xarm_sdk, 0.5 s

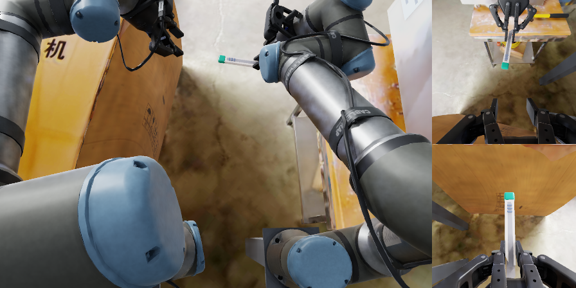R 530 -139 252, 8 49 -87, 99 -17 -1, 20. L 536 78 332, 0 -50 -86, -100 0 0, 52. Camera 66 -5 970, 30 -1 -95, -2 -100 1
right.set_servo_cartesian([529.5, -139.1, 251.9, -179.6, -30.0, 80.3])
right.set_gripper_position(192)
left.set_servo_cartesian([536.4, 78.0, 332.4, 180.0, -30.2, -90.0])
left.set_gripper_position(502)

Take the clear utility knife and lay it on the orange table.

right.set_servo_cartesian([519.4, -298.2, 232.2, -180.1, -29.9, 51.1])
right.set_gripper_position(0)
left.set_servo_cartesian([535.5, 106.9, 382.6, 179.9, -30.1, -90.0])
